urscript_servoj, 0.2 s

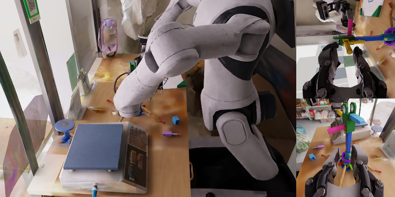R joints 1 -30 -39 -97 -40 -25 -43, 365 -101 216, 18 98 -9, 98 -18 0, 26. L joints -19 -50 58 -96 90 45 35, 370 54 261, 2 -99 -17, -5 16 -99, 31. Camera 245 1013 825, 6 -81 -58, -100 -7 0
servoj([0.0151, -0.5184, -0.6887, -1.6924, -0.6938, -0.4362, -0.7552]) # right
rq_move(200) # right
servoj([-0.3287, -0.8719, 1.0184, -1.6774, 1.5729, 0.7935, 0.6119]) # left
rq_move(190) # left

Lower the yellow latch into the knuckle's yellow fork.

rq_move(197) # right
servoj([-0.3394, -0.8365, 1.0291, -1.6754, 1.5717, 0.7948, 0.6519]) # left
